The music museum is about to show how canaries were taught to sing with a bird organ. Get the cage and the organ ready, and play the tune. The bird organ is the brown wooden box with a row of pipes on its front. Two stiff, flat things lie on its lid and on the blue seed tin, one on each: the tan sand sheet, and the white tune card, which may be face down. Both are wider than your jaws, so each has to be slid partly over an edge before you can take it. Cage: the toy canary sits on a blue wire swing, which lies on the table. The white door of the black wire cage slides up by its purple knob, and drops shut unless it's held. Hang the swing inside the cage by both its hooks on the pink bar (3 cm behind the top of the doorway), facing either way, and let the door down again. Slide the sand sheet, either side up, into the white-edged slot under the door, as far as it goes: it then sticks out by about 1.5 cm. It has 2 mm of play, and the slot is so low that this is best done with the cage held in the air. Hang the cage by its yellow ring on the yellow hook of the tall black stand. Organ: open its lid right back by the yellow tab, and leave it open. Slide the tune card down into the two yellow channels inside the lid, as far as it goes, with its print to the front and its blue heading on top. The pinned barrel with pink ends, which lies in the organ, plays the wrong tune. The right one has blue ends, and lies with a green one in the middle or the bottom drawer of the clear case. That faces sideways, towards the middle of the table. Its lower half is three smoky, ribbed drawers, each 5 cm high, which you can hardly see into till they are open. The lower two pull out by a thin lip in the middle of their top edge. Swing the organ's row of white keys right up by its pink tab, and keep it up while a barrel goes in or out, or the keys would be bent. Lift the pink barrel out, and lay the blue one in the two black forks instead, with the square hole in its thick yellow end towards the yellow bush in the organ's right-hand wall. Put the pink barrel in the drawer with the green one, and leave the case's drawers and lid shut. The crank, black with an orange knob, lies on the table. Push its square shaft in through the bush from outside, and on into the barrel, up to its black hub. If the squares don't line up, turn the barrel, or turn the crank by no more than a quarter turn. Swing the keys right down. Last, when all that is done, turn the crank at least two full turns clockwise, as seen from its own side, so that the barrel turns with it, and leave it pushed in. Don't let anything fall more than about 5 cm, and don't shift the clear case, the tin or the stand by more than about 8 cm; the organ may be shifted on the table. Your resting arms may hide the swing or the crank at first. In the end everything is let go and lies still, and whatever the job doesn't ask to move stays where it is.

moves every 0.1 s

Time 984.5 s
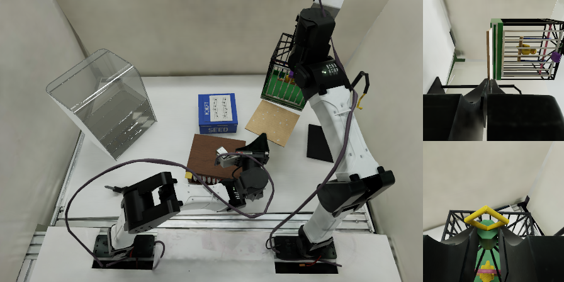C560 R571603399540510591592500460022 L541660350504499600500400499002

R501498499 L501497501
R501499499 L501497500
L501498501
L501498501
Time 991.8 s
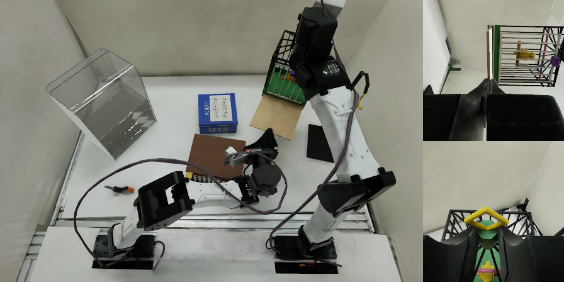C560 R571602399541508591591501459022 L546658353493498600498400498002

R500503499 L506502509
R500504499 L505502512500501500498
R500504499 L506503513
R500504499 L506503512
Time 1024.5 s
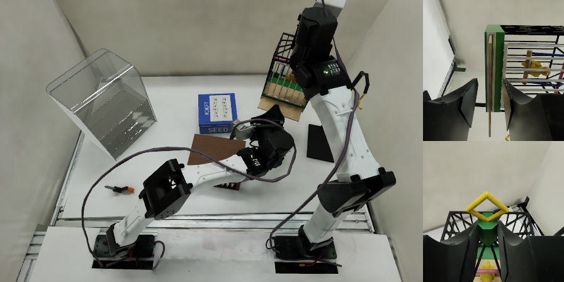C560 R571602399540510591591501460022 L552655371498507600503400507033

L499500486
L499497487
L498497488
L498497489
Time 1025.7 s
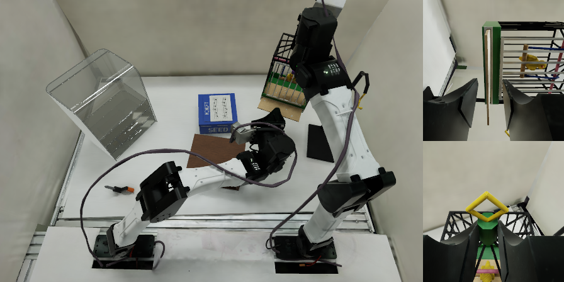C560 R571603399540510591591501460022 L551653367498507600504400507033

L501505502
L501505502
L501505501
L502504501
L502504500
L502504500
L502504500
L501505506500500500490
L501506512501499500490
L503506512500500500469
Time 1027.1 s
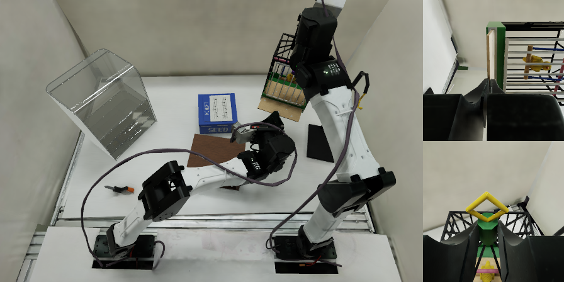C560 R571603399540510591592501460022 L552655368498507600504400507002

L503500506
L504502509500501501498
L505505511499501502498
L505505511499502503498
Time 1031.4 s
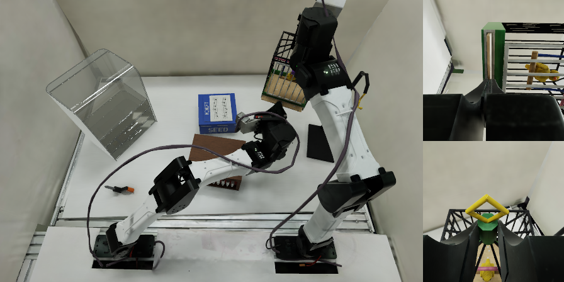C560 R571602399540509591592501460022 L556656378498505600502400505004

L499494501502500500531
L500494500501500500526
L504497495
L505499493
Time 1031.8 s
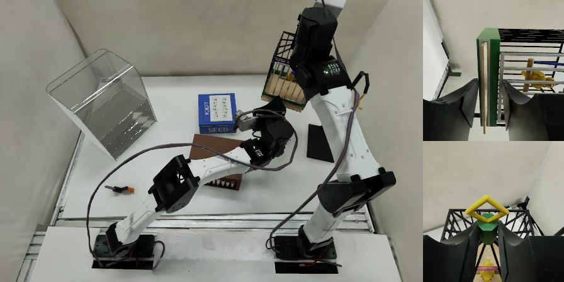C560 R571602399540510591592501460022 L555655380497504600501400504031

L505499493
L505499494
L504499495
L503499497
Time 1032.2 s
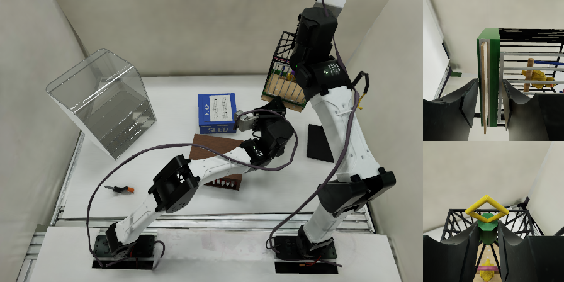C560 R571603399540510591592501460022 L555655380497504600502400504031

L502498497
L502498497
L496487487501500497500
L490476478502499495500
L486476475502498494500
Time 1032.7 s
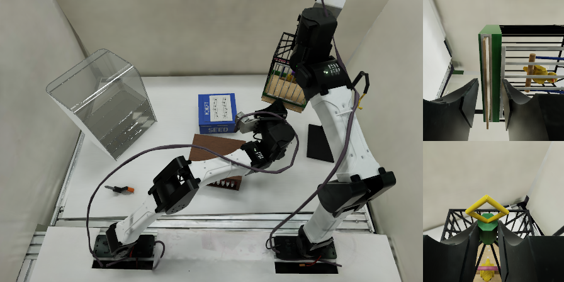C560 R571603399540510591592501460022 L555656377498505600504400505031

L483474475502497493500
L484477480503498493500
L485486485502498495500
L487496489501498497500
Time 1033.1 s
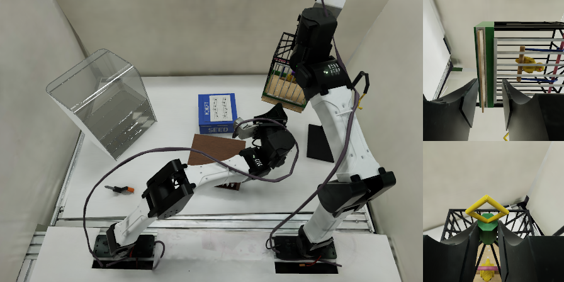C560 R571603399540510591592501460022 L554653371498504600503400504031

L489499490500499498500
L490497491
L490493491500499497500
L490489491501499496500
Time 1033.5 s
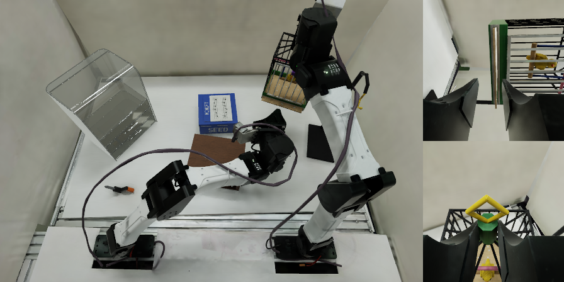C560 R571603399540510591592501460022 L553658369498505600507400506031

L490488491501499496500
L490490491501499497500
L490488494501499496500
L490487496501499496500
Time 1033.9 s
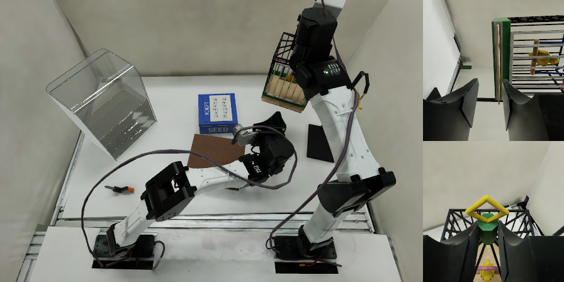C560 R571603399540510591592501460022 L553659367499506600508400506031

L490485497501498495500
L490484497502498495500
L490485498502498495500
L490485498502499495500
L491486498501499496500
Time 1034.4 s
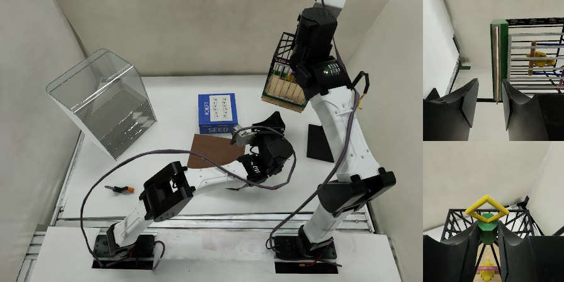C560 R571603399540510591592501460022 L552657367499505600506400505031

L494488499501499496500
L497494500
L500502501
L501507501
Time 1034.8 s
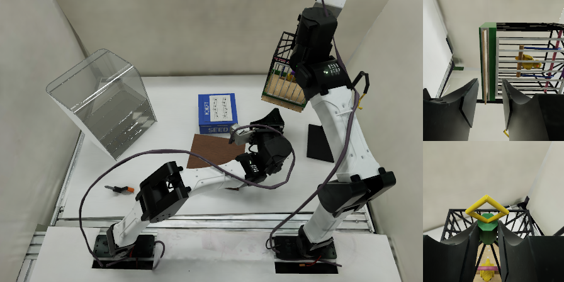C560 R571603399540510591592501460022 L551653366498504600502400504031

L501507501
L501507501
L501507501
L501507501
L501506501
L502505501
L502505501
L502505501
R501500500 L495501488500501500500
L488497475500503498500
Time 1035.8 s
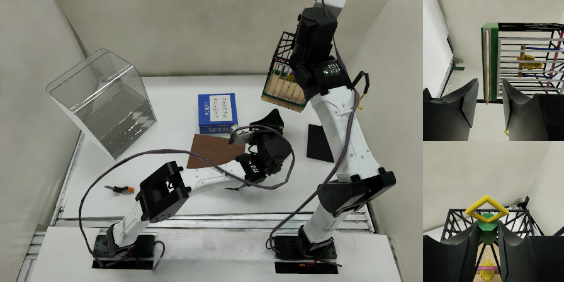C560 R571603399540510591592501460022 L550656366498505600504400505031

L483492465500504497500
R501499500501501500490 L477478481502506494507
R502498501 L473465504503507491507
R502497501502501500490 L471469523503508491505
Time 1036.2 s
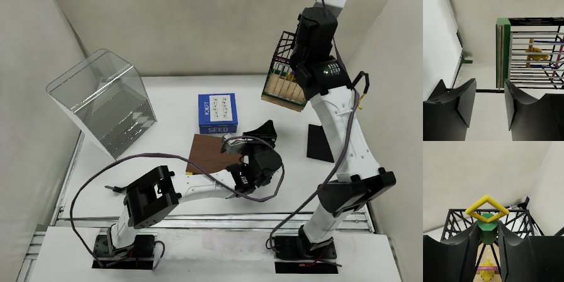C560 R571602399540509591592501460022 L544658359504507600505400506038

R500501486503501501490 L469480534502507494506
R498504471504501501490 L470487535501508497506
R496509458504501501490 L474489530501509498500
R495511453503501500490 L473486525502510498500
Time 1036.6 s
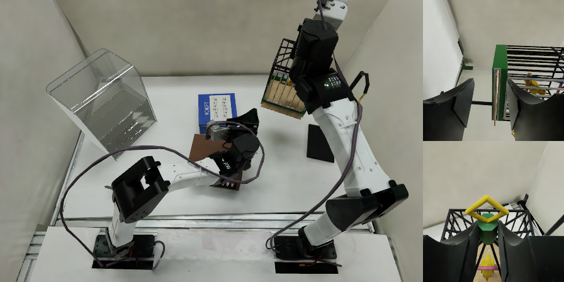C560 R570604390539508592592502460022 L533660371507509599504400509043

R495513457 L470482524503510497500
R496519465501501500490 L470482521503509497500
R496528469 L468481520504509497500
R495533471496501498490 L467481518504510497500
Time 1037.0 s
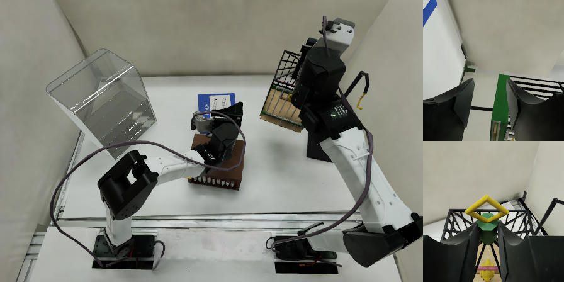C560 R569606376539504592592505461022 L522662380512511599505401511043

R495534472495500498490 L468483515504510497500
R494534470495500498490 L465482513505510497500
R494532468496500498490 L464481510505510496500
R494532469496500499490 L467482507505511497500
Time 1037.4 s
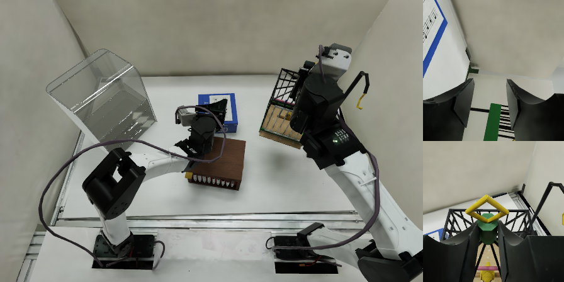C560 R567612365536505593593503463022 L509665385517514598505401513043

R495535471496499498490 L465481505506511497500
R498537473496498498490 L464480503507511497500
R498540475495497498490 L466481500507511497500
R505541481495494496490 L465481496507511497500
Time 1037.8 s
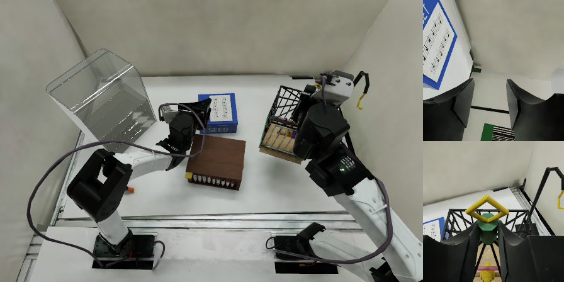C560 R567618353533504594594504467022 L496667388523515596504401515043

R510540488495493495490 L465480492508511497500
R513541493494491494490 L466481489508511497500
R516539501494491493490 L465481489510510497500
R518538508495490493490 L465481490511509497500
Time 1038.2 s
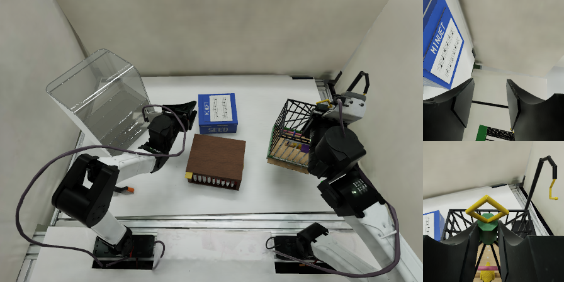C560 R574624347529502596596504471022 L482669386528515595502401515043

R518537512495489494490 L465482490512509498500
R519536514495489495490 L476490500512507498500
R518533515496488495490 L489498511513505499500
R517530515497488496490 L500506518513503499500
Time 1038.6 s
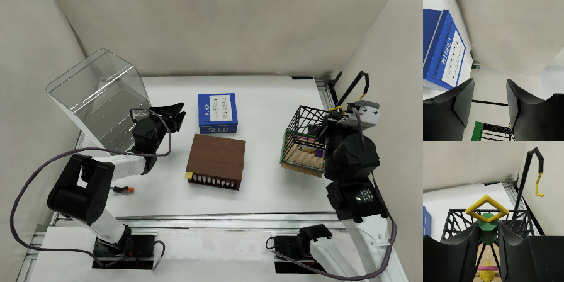C560 R586632348528503596596501472022 L473673387530512595500401512043

R519530516498489496490 L504521519510503500500
R520528516498489496490 L503521518509501500500
R522527515499489496490 L502514518511501499500
R512520514499490497490 L502497515513501499500
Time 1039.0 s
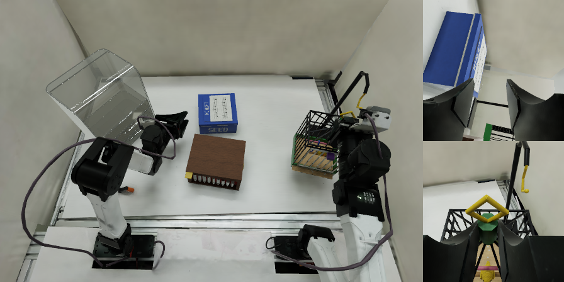C560 R596638348526503596596500474022 L474690390531516594502401516043

R514520514499491497490 L502497514511500499500
R518521514499492497490 L501500511510500500500
R526525513499493498490 L501510511507500500500
R527525511498496498490 L501512510506500500500
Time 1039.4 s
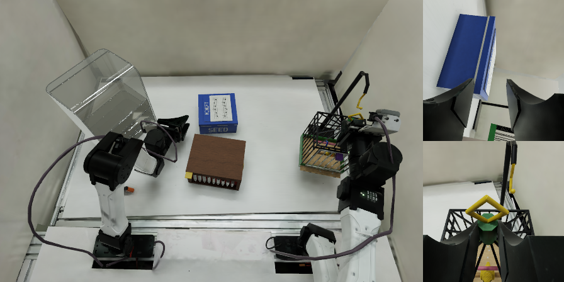C560 R604641349525502597597499475022 L474698391531517593502402517043

R522524513497496498490 L501503509506500500500
R517520515498496498490 L501488510509500499500
R518520515498497499490 L501480511510500499500
R520521513 L501481511510500499500
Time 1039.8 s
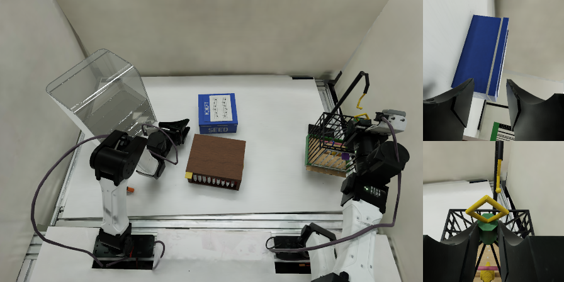C560 R610644352524502597597498476022 L474702391531518593503402518043

R517520511 L501485510508500500500
R510517513497498500490 L501485510508499500500
R505515514497498501490 L500484510508499500500
R504514515496499502490 L501483510508500500500
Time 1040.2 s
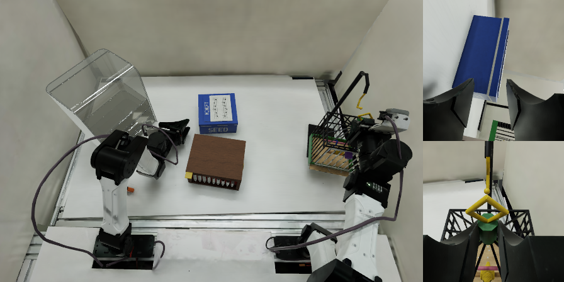C560 R614646354525503597597498475022 L474703391531518593503402518043

R505513515496499502490 L501483509508500500500
R504509516497499502490 L501483509508500500500
R504504516498499502490 L501485508507500500500
R504499514 L500490505505500500500
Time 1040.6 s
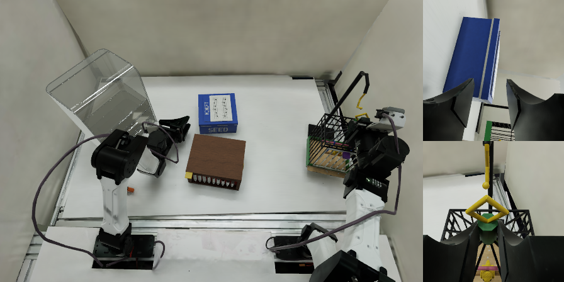C560 R614650356525508597597500475022 L475699393531513594502401513043

R503496512 L499496502
R503496509
R502498508
R502499508
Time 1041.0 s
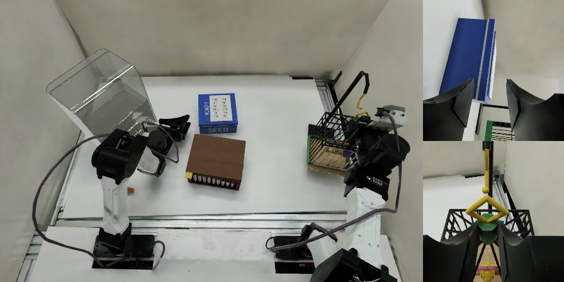C560 R615649357525507597597500475022 L475698393531511594502401511043

R502499508
R502499507
R501498504
R500498502
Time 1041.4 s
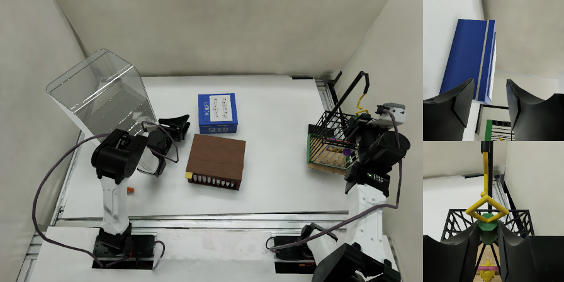C560 R615649358525508597597500475022 L475698393531511594502401511043

R500498501
hold
hold
hold
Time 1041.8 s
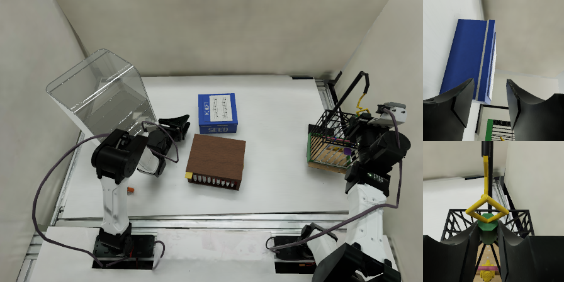C560 R615649359524507597597500475022 L475698393531511594502401511043

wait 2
R500500502500501500490
R500499505501502500490
R500498507501503500490
R501498508501504500490
R502497505501503500490
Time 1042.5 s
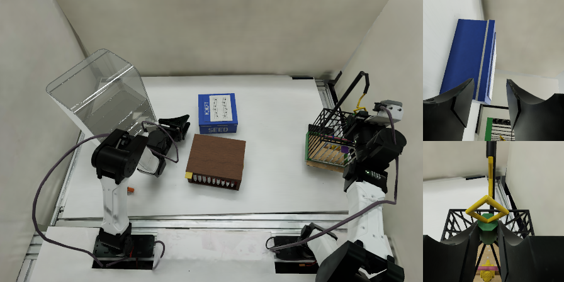C560 R614649361525507597597500475022 L474698393531511594502401511043

R503496503
R504496504
R504496506
R504496508
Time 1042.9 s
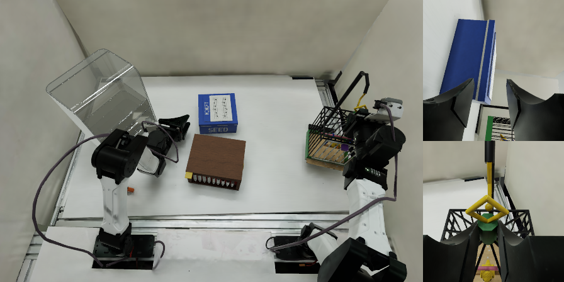C560 R615649362526507596597500474022 L474698393531511594502401511043

R504498508
R504499507
R504500507
R503499505
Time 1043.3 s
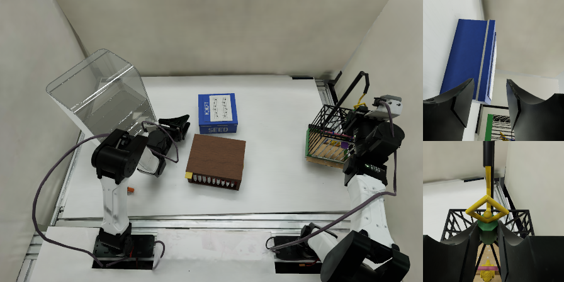C560 R616650365526508596596500474022 L474698393531511594502401511043

R502498503
R501496501
R501495500
R501496500
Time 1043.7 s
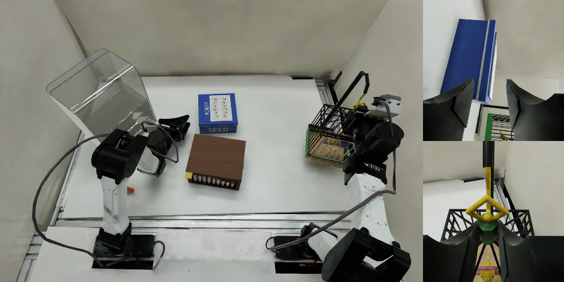C560 R616650365526507596596500474022 L474698393531511594502401511043

R501497500
R501497500
R501497500
R501497499
R501497499
R501497500
R501497500
R501497500
R501497500
R501504502500500500490
R501512505
R501514507
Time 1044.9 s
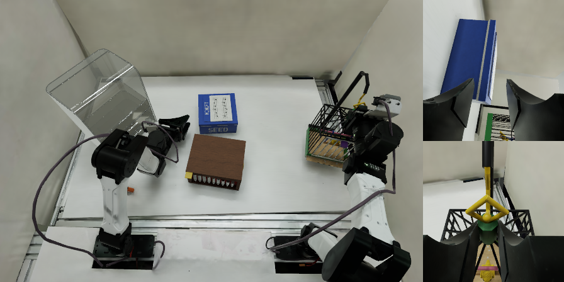C560 R616650366527507596596500473022 L474699393531511594502401511043

R502516509
R500520505
R499523502
R499527501
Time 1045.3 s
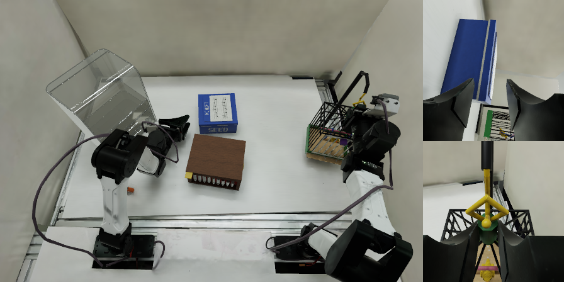C560 R617651368527505596596500473022 L474699393531511594502401511043

R499530500497500502490
R498529499496500502490
R497530497494499503490
R496530496493499503490
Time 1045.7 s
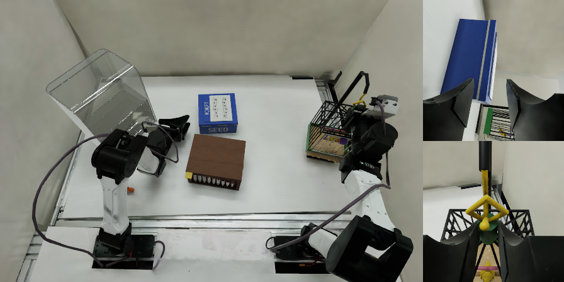C560 R618651369528502596596499472022 L474699393531511594502401511043

R496530496493499504490
R496530496493499504535
R496530496493499504535
R496531496492499504533
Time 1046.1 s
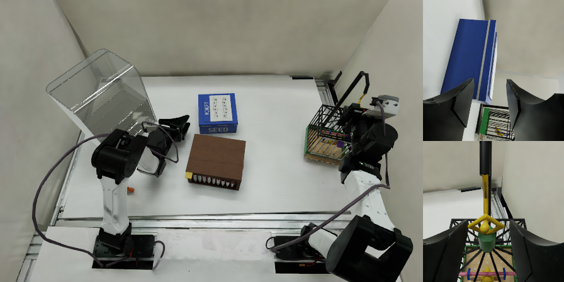C560 R618649369528497596596499472055 L474699393531511594502401511043

R496534496490499504500
R495541496487499506500
R496539496487499506500
R497531497489499505500
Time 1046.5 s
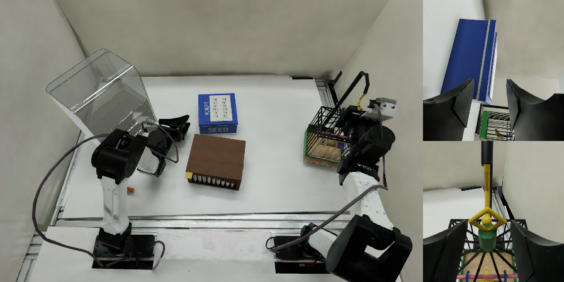C560 R617652369528500596596499472056 L474699393531511594502401511043

R498526497490499504500
R497522498491499504500
R495521487491498503500
R493518476491497501500
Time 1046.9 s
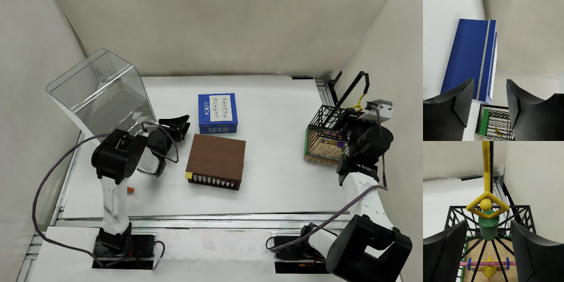C560 R616658367527508596596501473056 L474699393531511594502401511043

R492514463493498500500
R493505455495500499500
R497503464497501499500
R487498486495502499491
